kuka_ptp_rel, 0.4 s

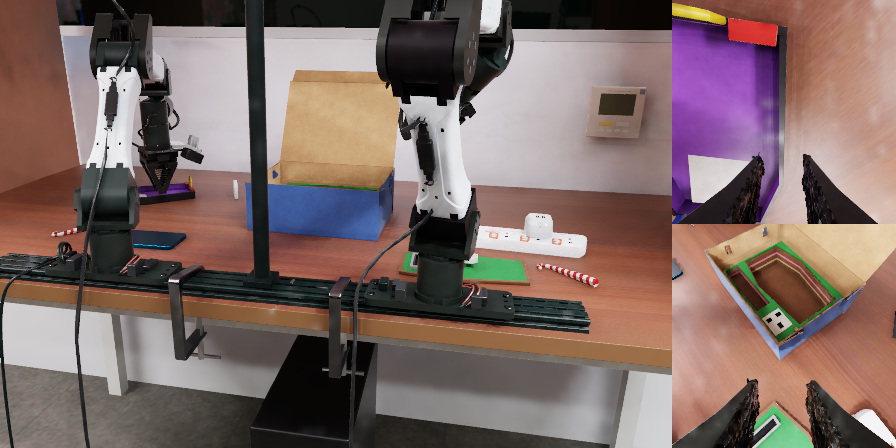R joints -13 57 53 -60 -41 -53, 231 -188 215, 47 57 -67, 77 -63 0, 29. L joints 18 132 109 -67 0 66, 423 392 38, 0 0 -100, -74 -68 0, 24. Camera -749 -257 367, 93 19 -31, 20 -98 1

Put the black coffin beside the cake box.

R: GRIP(28.5)
L: PTP_REL {A1 0.06, A2 0.54, A3 -1.44, A4 1.96, A5 0.01, A6 0.07}
